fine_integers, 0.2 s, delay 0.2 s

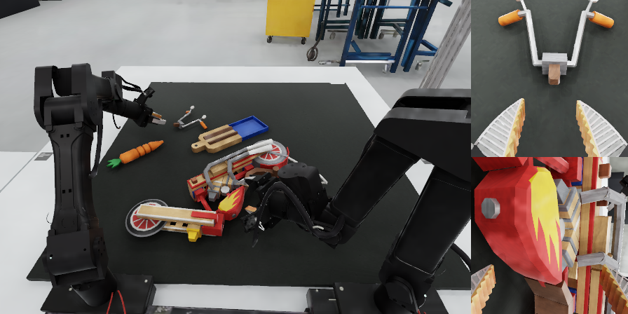R 225 -9 72, 58 68 -44, 33 30 90, 74. L 579 316 70, 52 -58 -63, -75 -67 -1, 37. Camera -195 -3 566, 75 4 -66, 4 -100 -1
22501,-907,7176,8950,22403,14274,7422,57946,31607,6957,23354,-10506,11187,3741

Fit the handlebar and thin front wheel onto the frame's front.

22107,-844,7854,8810,22151,14829,7398,58378,30969,6218,22720,-10565,11575,3624
